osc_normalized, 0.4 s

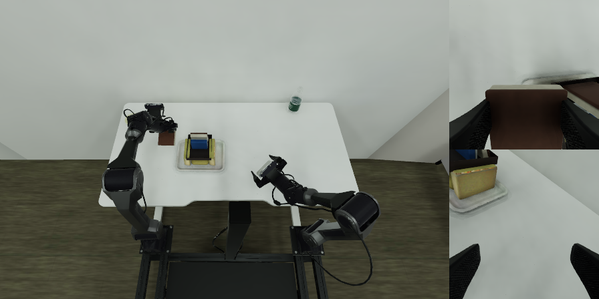R 284 -130 123, 77 40 -50, 60 -73 33, 99. L 437 289 179, 47 -21 -86, -10 -98 19, 65. Camera -161 32 1033, 50 0 -87, 1 -100 1

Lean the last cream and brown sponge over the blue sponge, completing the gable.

[0.000, 0.000, 0.000, 0.000, 0.000, 0.000, -1.00, -0.221, -0.248, 0.088, -0.041, -0.457, 0.048, 0.52]
